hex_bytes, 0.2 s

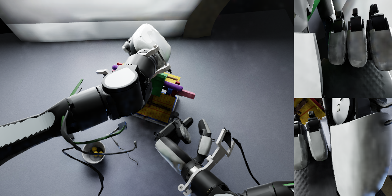R 129 619 198, 46 44 77, 88 -31 -35, 14, tips 23 93 79, 27 57 84, 23 74 8, 40 72 -2, 58 70 -13. L -32 545 315, 0 100 3, 38 -3 93, 11, tips 34 -90 67, 35 -58 74, 15 -76 6, 30 -74 -6, 46 -72 -18. Camera 744, 0 92 40, 100 0 0

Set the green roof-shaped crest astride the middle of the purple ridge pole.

800800800800800800CE08008008008008008008008008008008008008008008008057FC8017FB7F5805ADA8007CF80D80482480E800800800800800800800800800
